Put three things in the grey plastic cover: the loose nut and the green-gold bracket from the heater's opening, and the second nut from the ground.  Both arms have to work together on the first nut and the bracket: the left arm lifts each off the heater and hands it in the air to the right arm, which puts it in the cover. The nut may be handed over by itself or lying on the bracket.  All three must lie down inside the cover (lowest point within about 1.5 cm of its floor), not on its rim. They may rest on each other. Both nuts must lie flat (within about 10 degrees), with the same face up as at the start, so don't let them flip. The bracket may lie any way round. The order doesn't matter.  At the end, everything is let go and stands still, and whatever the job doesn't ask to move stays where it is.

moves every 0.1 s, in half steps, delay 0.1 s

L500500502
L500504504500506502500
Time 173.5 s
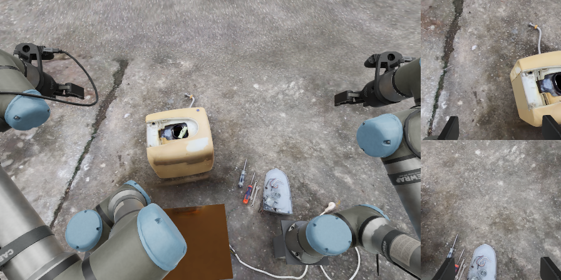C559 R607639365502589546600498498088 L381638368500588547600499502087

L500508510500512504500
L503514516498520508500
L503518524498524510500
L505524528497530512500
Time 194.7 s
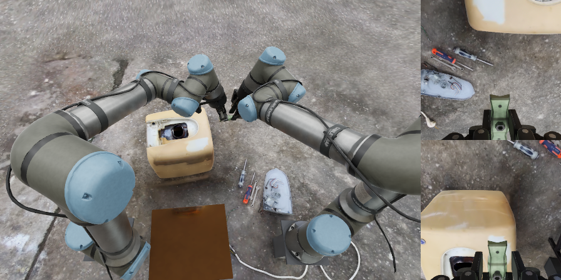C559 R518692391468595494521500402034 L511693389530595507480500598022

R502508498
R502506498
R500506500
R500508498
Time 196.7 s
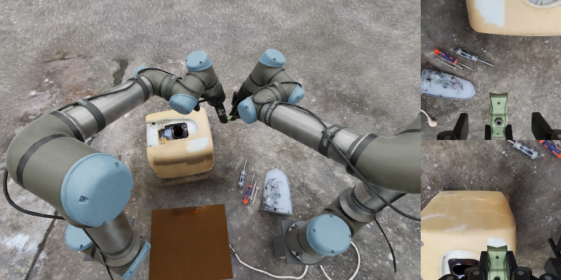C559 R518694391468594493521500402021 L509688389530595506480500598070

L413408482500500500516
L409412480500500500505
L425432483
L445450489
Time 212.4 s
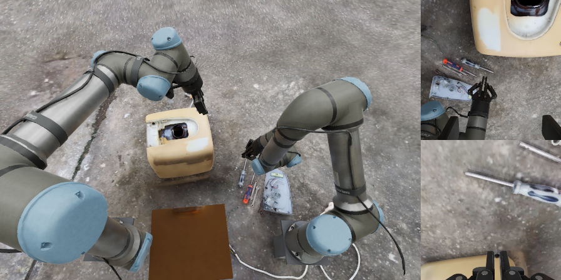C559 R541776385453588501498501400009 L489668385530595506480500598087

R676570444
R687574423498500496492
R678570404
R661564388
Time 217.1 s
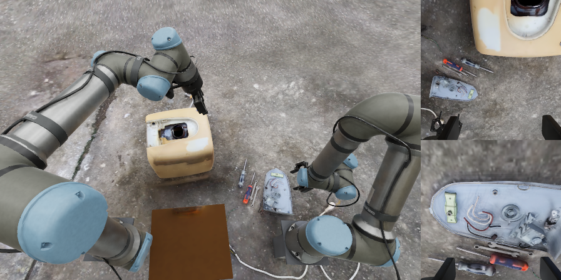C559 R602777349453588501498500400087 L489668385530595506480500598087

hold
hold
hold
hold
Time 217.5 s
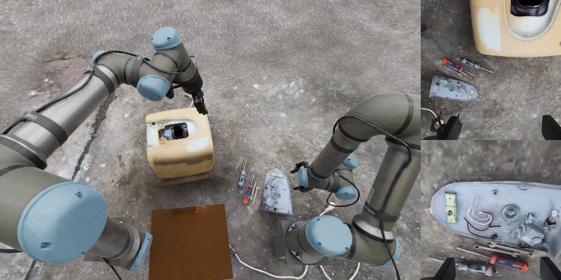C559 R602777349453588501498500400087 L489668385530595506480500598087

hold
hold
hold
hold
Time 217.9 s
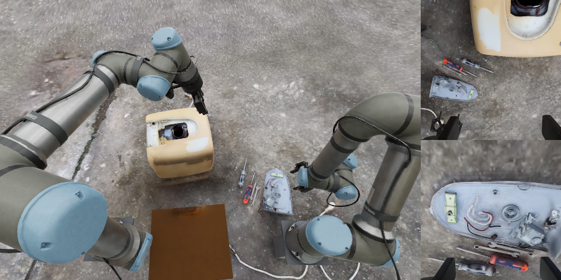C559 R602777349453588501498500400087 L489668385530595506480500598087

hold
hold
hold
hold
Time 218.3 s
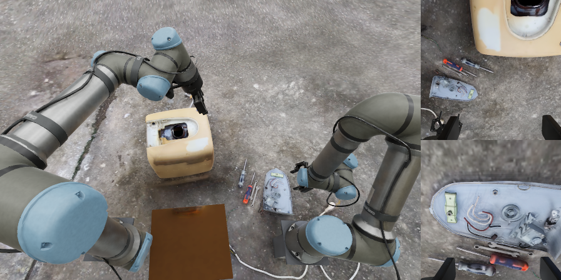C559 R602777349453588501498500400087 L489668385530595506480500598087

done
